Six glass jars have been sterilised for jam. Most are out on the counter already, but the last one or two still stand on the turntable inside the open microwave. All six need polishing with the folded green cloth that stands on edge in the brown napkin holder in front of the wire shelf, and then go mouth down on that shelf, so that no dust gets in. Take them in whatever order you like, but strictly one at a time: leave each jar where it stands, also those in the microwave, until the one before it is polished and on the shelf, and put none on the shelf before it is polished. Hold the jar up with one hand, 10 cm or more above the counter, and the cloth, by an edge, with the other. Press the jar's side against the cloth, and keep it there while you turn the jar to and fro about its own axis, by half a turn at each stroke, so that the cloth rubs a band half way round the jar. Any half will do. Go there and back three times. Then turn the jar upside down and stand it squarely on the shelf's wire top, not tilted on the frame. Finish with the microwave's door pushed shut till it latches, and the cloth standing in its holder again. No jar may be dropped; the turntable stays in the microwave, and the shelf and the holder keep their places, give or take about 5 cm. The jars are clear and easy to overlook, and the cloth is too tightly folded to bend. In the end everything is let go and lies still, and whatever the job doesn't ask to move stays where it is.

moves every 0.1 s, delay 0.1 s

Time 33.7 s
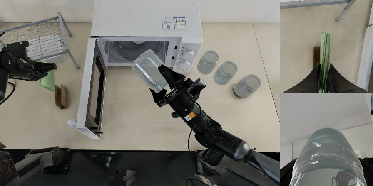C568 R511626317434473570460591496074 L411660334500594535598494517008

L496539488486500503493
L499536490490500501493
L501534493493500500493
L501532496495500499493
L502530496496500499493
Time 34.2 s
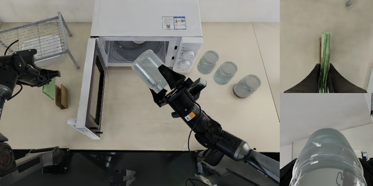C568 R511626317434473570460591496074 L409672332496597524599500516008

L502527496496500499493
L502521495496500499493
L502519495496500499493
L502519495496499499493
L502520495496499499493
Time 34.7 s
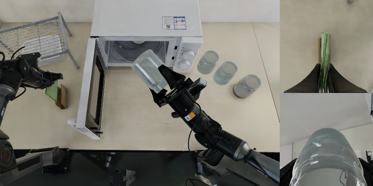C568 R511626317434473570460591496074 L409677332496597524599500516008

L502521494496499499493
L502521494496500499493
L502519494496500499493
L502516494496500499493
L502513494496500499493
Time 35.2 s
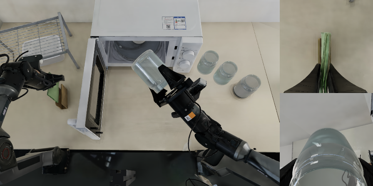C568 R511626317434473570460591496074 L409680333496597524599500516008

L502512493496500499493
L502512493495500499493
L502512493495500499493
L502510494496500499493
L501506496
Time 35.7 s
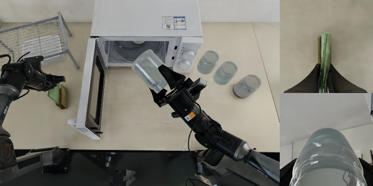C568 R511626317434473570460591496074 L409682332496597522599500516008

L501502498
hold
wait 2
L501512500
L501523500
L501530501
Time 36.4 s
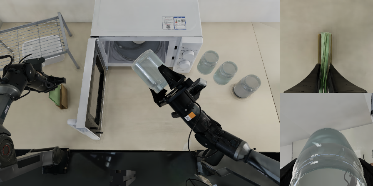C568 R511626317434473570460591496074 L409685331496598520599501516008

L501530502
L500523503
L500517504
L500510504
L500506503
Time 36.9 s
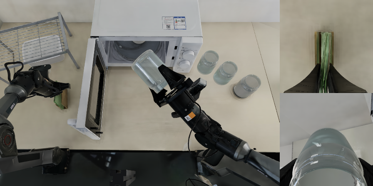C568 R511626317434473570460591496074 L410696330496598519599500516008

L500503502501499500529
L500501502501499500529
L500500501501499500521
hold
hold
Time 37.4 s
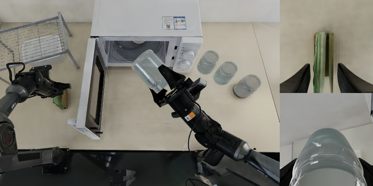C568 R511626317434473570460591496074 L410697331496598520599500516036

hold
hold
L500485501
L500470500
L502457500502499498500
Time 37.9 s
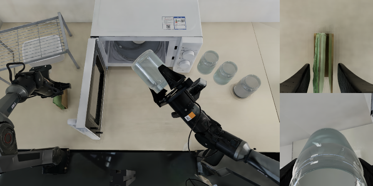C568 R511626317434473570460591496074 L410696331496598520599500517036

L504450499505498497500
L511444499508496493540
L517439499511494490540
L524435499513493487540
L529433498514493485529
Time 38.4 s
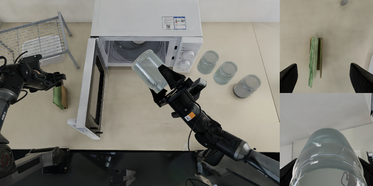C568 R511626317434473570460591496074 L413675332502595530598492520077

L534434497513494484516
L539436496513496483505
L546441495511498481500
L551445494510500480500
L556451492507502479500
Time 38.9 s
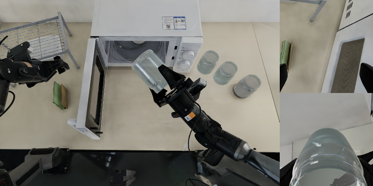C568 R511626317434473570460591496074 L428650333519586547591466524099

L560455490505504478500
L554463488502505481500
L548468488501506483500
L543472488500506485500
L530480491500505489500
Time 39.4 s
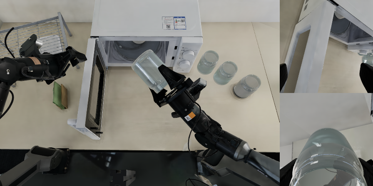C568 R511626317434473570460591496074 L449635330543576550580443518099

L530482492498505489500
L534481492497506488500
L541479491496508486500
L529485493497506490500
L530485493496506490500
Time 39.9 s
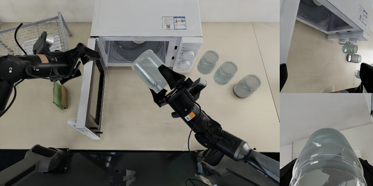C568 R511626317434473570460591496074 L463628326558569543571431515099

L534484492495507489500
L539482491495508488500
L541480490494509487500
L539480491495509487500
L535481492495508487500
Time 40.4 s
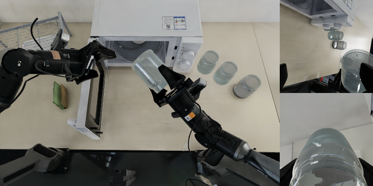C568 R511626317434473570460591496074 L477623323571563532562423514099

L527484494497506490500
L522485495498505492500
L519486496498504493500
L517487497498503493500
L515489498499503494500
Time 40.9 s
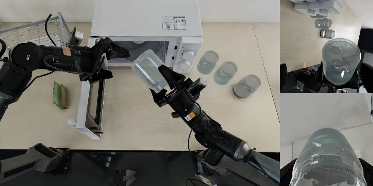C568 R511626317434473570460591496074 L486619321580556522554417514099

L513490498499503495500
L511490498500503495500
L510490498500502496500
L510490498500502496500
L509491498500502496500
